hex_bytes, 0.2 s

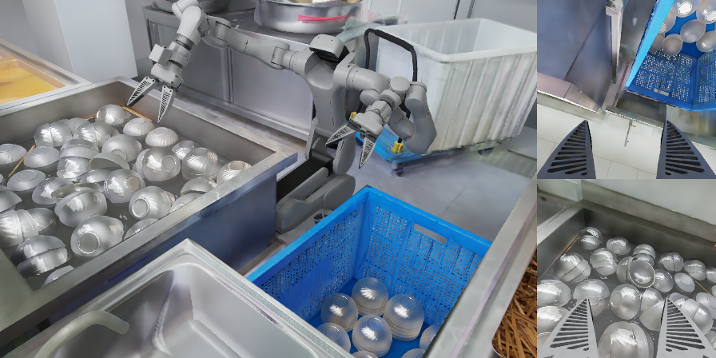R -396 546 1180, -49 72 -49, -83 -22 51, 119. L 246 668 1117, -63 38 -68, 78 29 -56, 119. Camera 1484, 0 56 83, 100 0 0

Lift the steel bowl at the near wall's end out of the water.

85C8658C66FF798878023800800800800800800024
